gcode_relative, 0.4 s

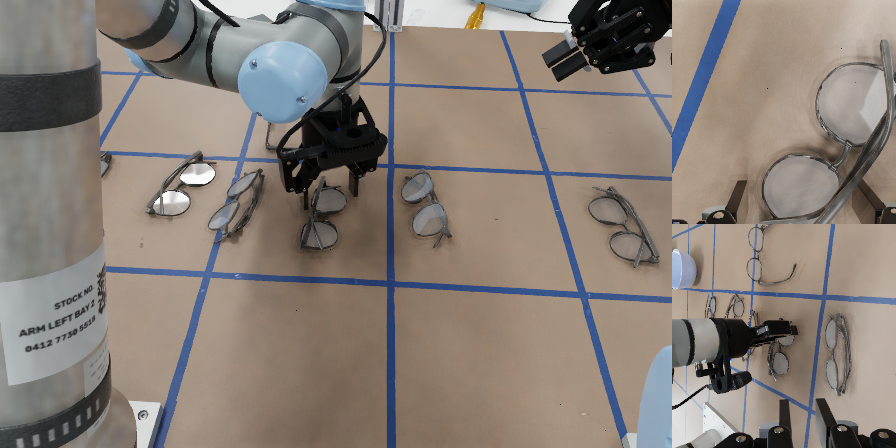R 463 -177 242, -2 74 -67, 11 -67 -74, 20. L 462 91 11, 0 1 -100, -43 91 1, 72. Camera -134 47 572, 69 4 -72, 6 -100 1

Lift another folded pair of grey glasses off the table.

T1 G91 G1 X0.0 Y0.0 Z0.0 A0.0 B0.0 C0.0 S19.5
T2 G91 G1 X-0.4 Y0.1 Z-0.4 A0.0 B0.1 C0.0 S31.9
